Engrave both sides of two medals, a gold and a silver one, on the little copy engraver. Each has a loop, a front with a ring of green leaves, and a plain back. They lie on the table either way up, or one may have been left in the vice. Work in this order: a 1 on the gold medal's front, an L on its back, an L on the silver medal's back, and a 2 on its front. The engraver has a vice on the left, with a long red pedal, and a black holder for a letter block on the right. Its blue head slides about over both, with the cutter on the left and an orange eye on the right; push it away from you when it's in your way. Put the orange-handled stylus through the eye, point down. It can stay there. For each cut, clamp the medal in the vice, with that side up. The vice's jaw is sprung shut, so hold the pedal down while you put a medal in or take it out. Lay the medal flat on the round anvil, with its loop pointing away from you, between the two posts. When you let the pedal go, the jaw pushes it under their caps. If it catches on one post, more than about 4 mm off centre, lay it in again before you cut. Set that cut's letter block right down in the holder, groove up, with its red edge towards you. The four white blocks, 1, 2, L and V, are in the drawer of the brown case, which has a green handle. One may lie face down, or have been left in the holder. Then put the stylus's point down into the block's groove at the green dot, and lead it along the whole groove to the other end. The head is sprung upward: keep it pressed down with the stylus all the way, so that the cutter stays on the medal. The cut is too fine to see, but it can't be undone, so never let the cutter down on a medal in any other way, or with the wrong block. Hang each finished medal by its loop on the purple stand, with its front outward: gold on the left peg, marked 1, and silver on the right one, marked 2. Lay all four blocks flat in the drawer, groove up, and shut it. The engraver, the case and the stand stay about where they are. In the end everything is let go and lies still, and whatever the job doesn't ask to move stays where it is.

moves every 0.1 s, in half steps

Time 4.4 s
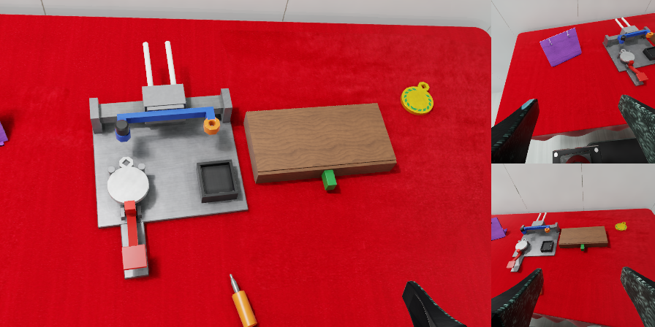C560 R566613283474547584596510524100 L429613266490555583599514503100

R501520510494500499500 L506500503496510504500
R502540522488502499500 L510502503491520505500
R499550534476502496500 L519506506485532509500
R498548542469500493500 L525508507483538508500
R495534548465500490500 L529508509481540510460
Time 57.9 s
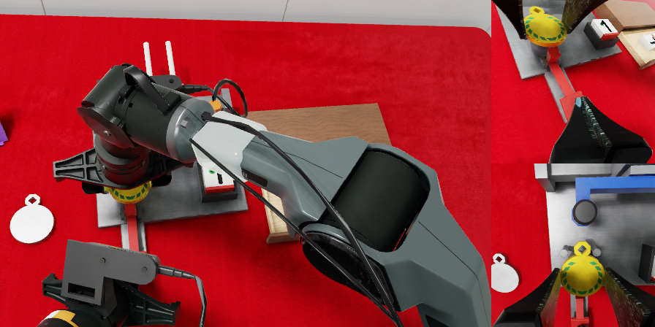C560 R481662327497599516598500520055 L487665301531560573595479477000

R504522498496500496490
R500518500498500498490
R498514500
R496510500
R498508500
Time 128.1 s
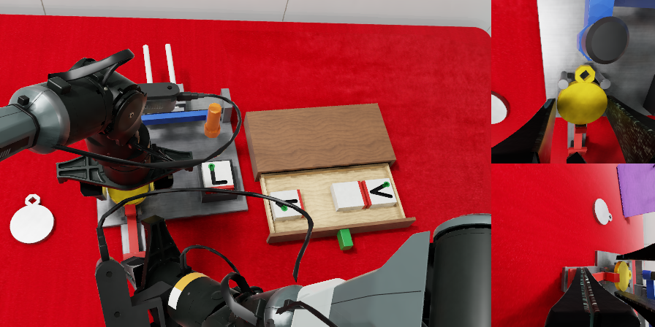C560 R484666300440566546479432570000 L481665327496600505598503519066

L500500500500498500513
hold
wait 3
R506490503498502502500 L494474503
R512480505496502504500 L487446507502496498500
R511466507493504505500 L460440494500498498500
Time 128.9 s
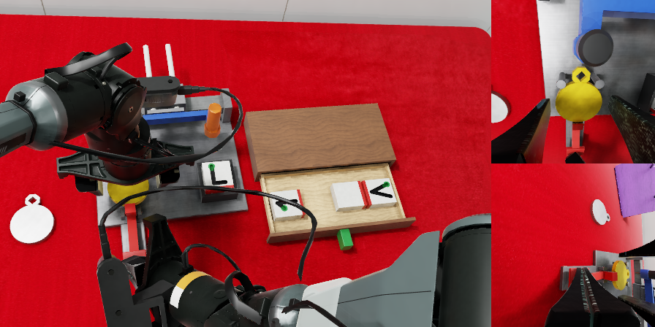C560 R484664300440565546480432571000 L481661328497600507598502520073

R511458509493504507500 L435442483498500498500
R507462509495504508500 L432460479496502498500
R507460513491506509500 L424474478
R502452518489508513500 L417478482498504500500
R498444522486510517500 L409478483502506498500
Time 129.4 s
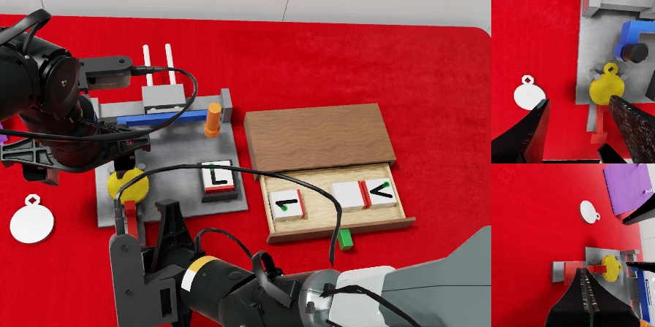C560 R487658301438566543486437576000 L467653326499600507598499521073

R503442530480516518500 L419474482500504500500
R508442539472520519500 L432470481
R513444548468524519540 L459478486
R517446550466526517540 L479488486
R521448552469526513529 L491496487
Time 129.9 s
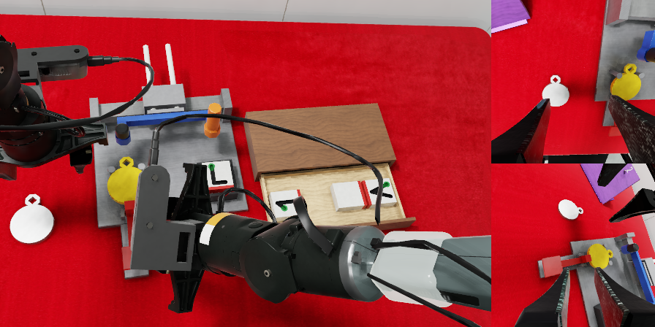C560 R490650309439569538505455589036 L457649325500600509598499520073

R525450555469528511509 L493498485
R526452557469528509500 L493498485
R528452559469530507500 L493498487
R530460561470532503500 L495498491
R532466562470532499500 L497500494
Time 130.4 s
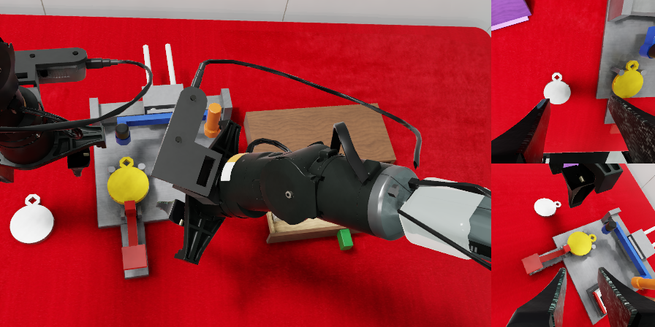C560 R496644319445577533526479594040 L456649324500600508598499519073

R534468564470534495500 L498500496
R536470564471534493500
R538474564473536491500
R538474564475536489500
R537476566475538487500
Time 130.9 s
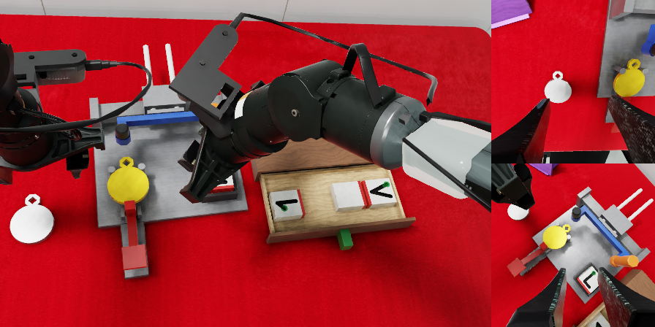C560 R503640331458586527549496587040 L456649324499600507598499519073

R537478566477538486500
R538482564480538484500
R536486560482536484500
R528488543489526489500
R518498536491522489500
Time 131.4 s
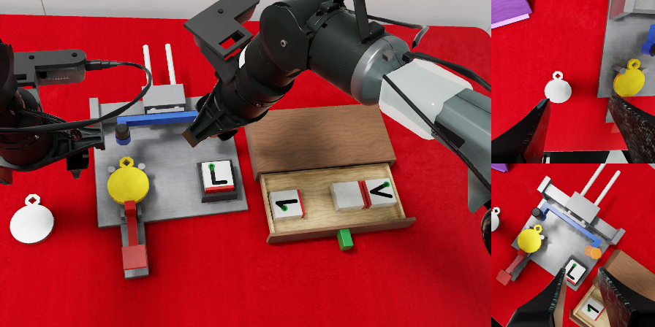C560 R509639341474594522568502573040 L456649324499600507598499519073

R509506533491520489500
R507508533493518489500
R503508528497512494500
R502506524502506498500
R500502522
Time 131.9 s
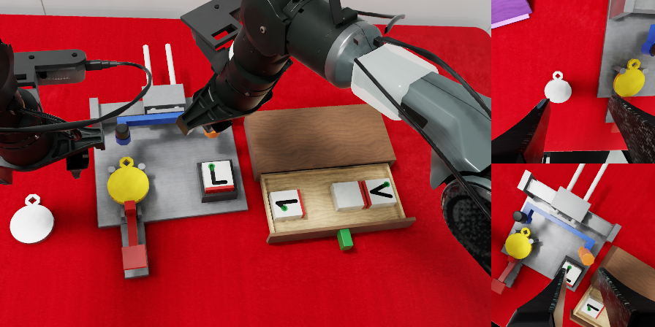C560 R510642344481597518574502567040 L456649324499600507598499519073

R498502524506504501500
R495502526506504501500
R493500527508504503500
R493494525508502503500
R496490522508500503500
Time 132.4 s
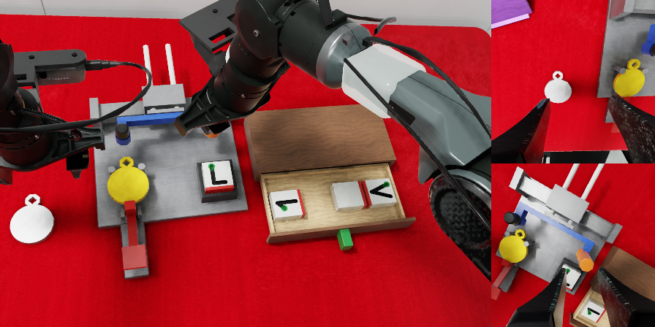C560 R510645345483597518575501566040 L456649324499600507598499519073

R496488520508500503500
R496486518508500503500
R496486518508500503500
R496486518508500505500
R496488516506500505500
R499492510
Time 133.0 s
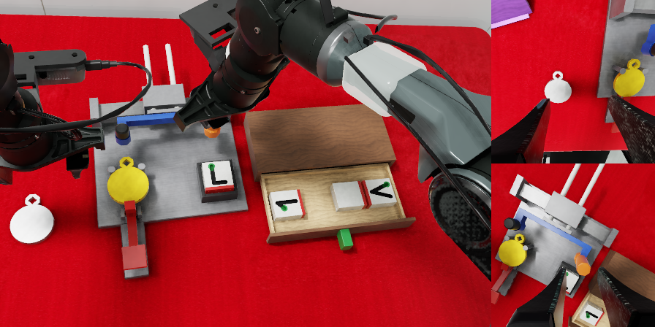C560 R509644347482596520575501566040 L456649324499600507598499519073

R499494506
hold
hold
hold
hold
R498512496
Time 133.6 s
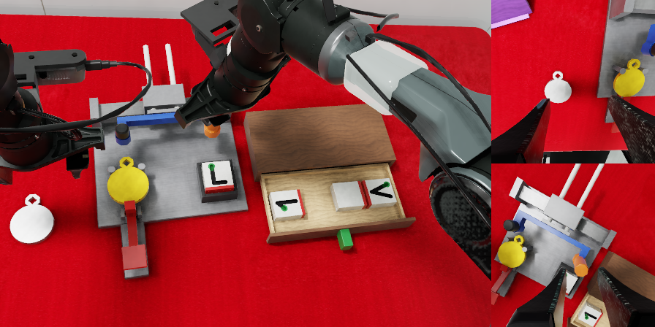C560 R509644348481596521575500566040 L456649324499600507598499519073

R499524494498500498500
R496532498
R494536499
R492536499496500498500
R492530499
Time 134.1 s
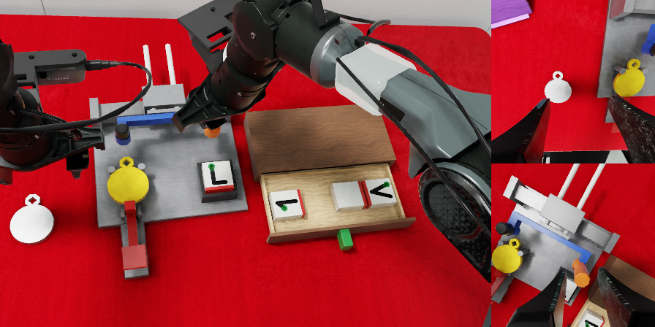C560 R509648349481596521575500566040 L456649324499600507598499519073

R494518499
R496512496
R496508496
R496506496
R496506496
R496506496
R496506496
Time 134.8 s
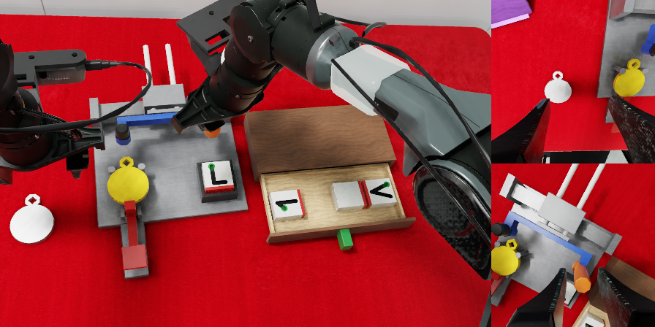C560 R508650349482596520575500566040 L456649324499600507598499519073

R498504496
R498502498500500500466
R498502498500500500466
R500502498500500500480
R500502498500500500490
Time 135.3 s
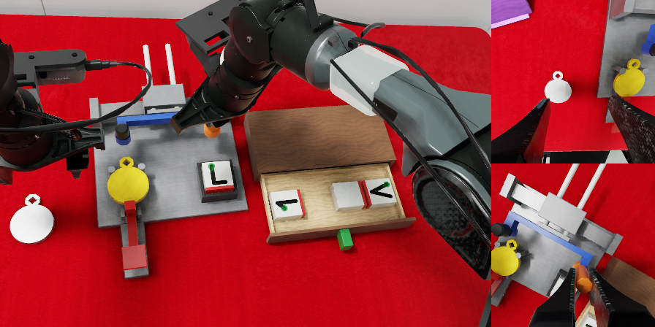C560 R508650349482596520575500566017 L456649324499600507598499519073

R500502498500500500490
R500502498500500500490
R501486492
R501472486500498500490
R501470470502496500490
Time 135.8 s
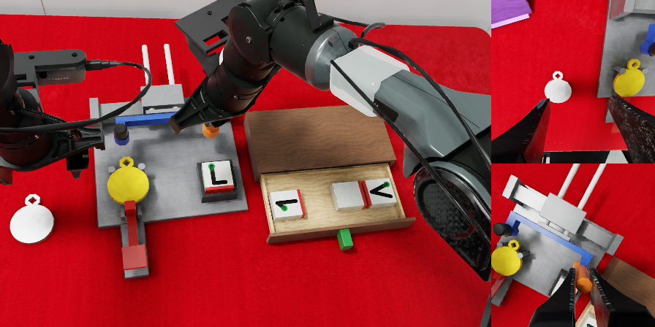C560 R508649349481596521575500566017 L456649324499600507598499519073

R502474456502492502490
R502482462502494500490
R501492468502494500490
R501496472
R503498474500496500490
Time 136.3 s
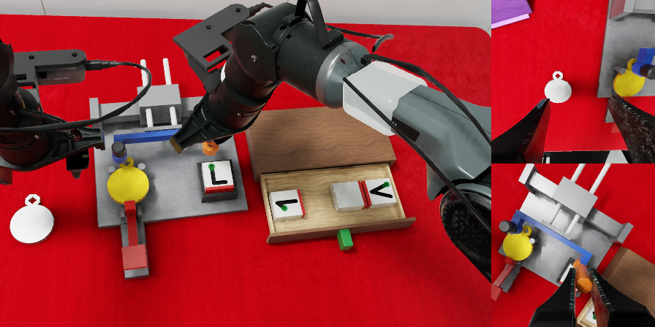C560 R508647341480596520573500569017 L456649324499600507598499519073

R502498478
R502496480500496500490
R502494484
R501498488
R503502490
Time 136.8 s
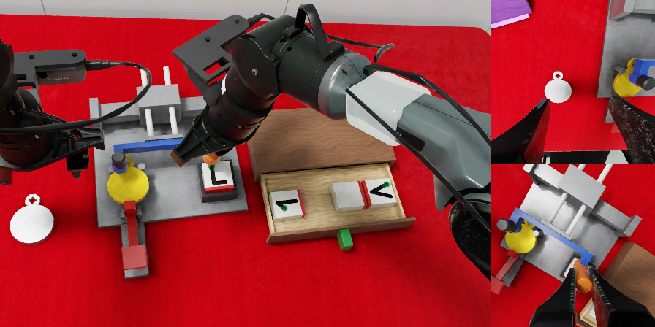C560 R508649338481596519572500570017 L456649324499600507598499519073

R503504492
R502500496
R500496498
R500492498
R500492498
R500492498
R502492498
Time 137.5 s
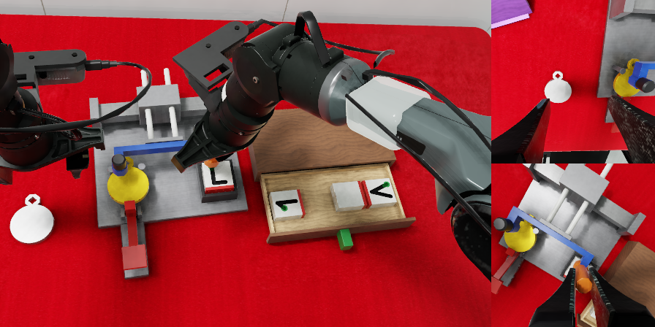C560 R509650337480596519571500570017 L456649324499600507598499519073

R502494500
R500496500
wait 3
R504506504
R507514507498502498490
R505516507
R503516506500502500490
R506524503498502498490
